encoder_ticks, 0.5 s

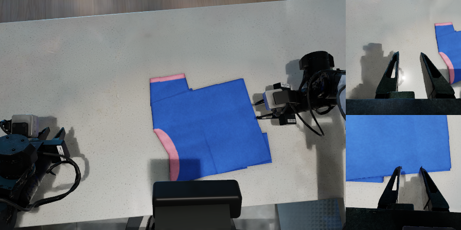R joints 2 128 -80 23 42 -95, 392 -206 66, 0 67 -74, 99 10 9, 29. L joints -13 70 -21 -24 5 -10, 309 282 223, 73 -12 -67, -2 -99 15, 31. Camera 141 30 1014, 25 0 -97, -1 -100 0
2074,3506,1132,2310,2529,965,29,1903,2846,1812,1771,2109,1930,31

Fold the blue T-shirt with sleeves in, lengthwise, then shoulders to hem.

2142,3496,1039,2346,2394,1010,30,1846,3035,1632,1898,2136,1858,30
